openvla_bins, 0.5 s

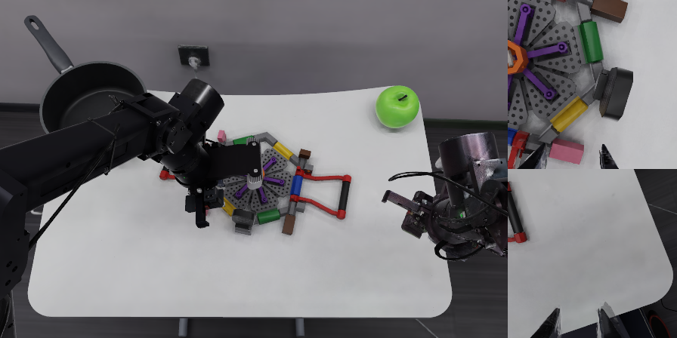R 249 91 720, -4 23 97, 89 45 -7, 23. L -57 41 811, 34 44 83, 5 87 -48, 32. Camera 841, 2 -42 -91

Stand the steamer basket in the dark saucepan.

128 128 128 128 128 128 70 135 136 121 133 151 149 95
